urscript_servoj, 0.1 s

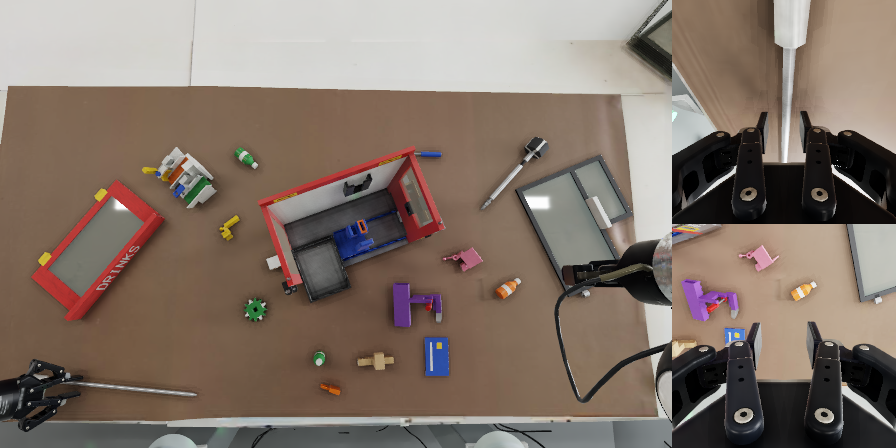R joints 14 -18 -8 -112 -3 94 5, 456 -360 340, 0 0 -100, 6 -100 0, 40. L joints 20 -15 30 -157 -11 119 -28, 214 584 17, -4 -48 -87, 100 -8 0, 32. Camera 451 20 890, 14 -2 -99, 0 -100 2
servoj([0.2456, -0.3212, -0.1371, -1.9518, -0.0544, 1.6386, 0.0843]) # right
rq_move(139) # right
servoj([0.3411, -0.2618, 0.5157, -2.7370, -0.1884, 2.0808, -0.4876]) # left
rq_move(162) # left

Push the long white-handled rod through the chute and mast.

servoj([0.3298, -0.2615, 0.5127, -2.7663, -0.2017, 2.1139, -0.4565]) # left
rq_move(163) # left
